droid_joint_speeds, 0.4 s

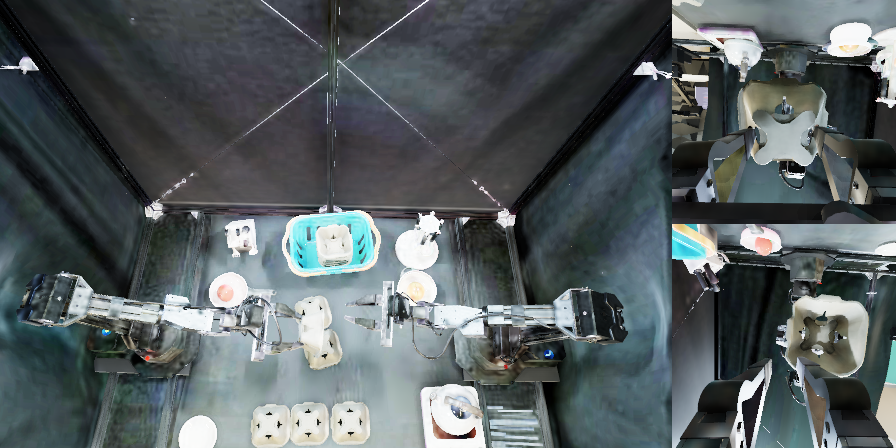R joints -7 -21 52 -3 -25 -2, 35 -52 259, 8 99 -13, -99 7 -9, 23. L joints -2 -23 54 -3 -18 -2, -11 67 242, -2 -98 -22, 100 -1 -6, 53. Camera -223 -3 1254, 44 -1 -90, 2 -100 2

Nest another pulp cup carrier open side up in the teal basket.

[0.14, 0.47, -0.27, 0.03, -0.39, 0.08, 0.64, 0.02, 0.23, 0.11, 0.04, -0.72, 0.04, 0.65]
